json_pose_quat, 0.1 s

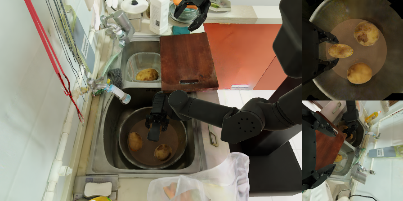R 344 -262 391, 61 37 -70, 47 -88 -5, 108. L 438 55 29, 5 -10 -99, 98 -19 7, 60. Camera 461 522 957, 0 -56 -83, -100 -1 0
{"right": {"position": [0.344, -0.262, 0.391], "rotation": [0.117, -0.897, -0.214, -0.369], "gripper": 0.108}, "left": {"position": [0.438, 0.055, 0.029], "rotation": [0.056, 0.773, 0.632, -0.012], "gripper": 0.060}}

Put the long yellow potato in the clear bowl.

{"right": {"position": [0.366, -0.248, 0.397], "rotation": [0.129, -0.896, -0.236, -0.354], "gripper": 0.102}, "left": {"position": [0.436, 0.055, 0.033], "rotation": [0.054, 0.771, 0.634, -0.012], "gripper": 0.020}}
